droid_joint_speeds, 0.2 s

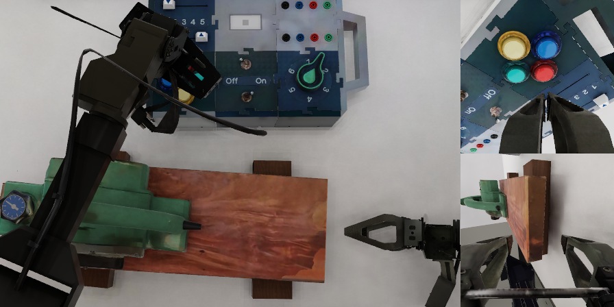R joints -23 33 35 66 75 109, 317 -212 72, 7 92 -39, -2 -39 -92, 69. L joints -22 50 -45 0 67 -160, 583 49 137, 27 -11 -96, 69 71 11, 0. Camera 295 -14 907, 17 -1 -98, -1 -100 0

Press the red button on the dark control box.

[0.00, 0.00, 0.00, 0.00, 0.00, 0.00, 0.01, 0.03, 0.06, 0.31, -0.01, -0.35, 0.02, 1.00]
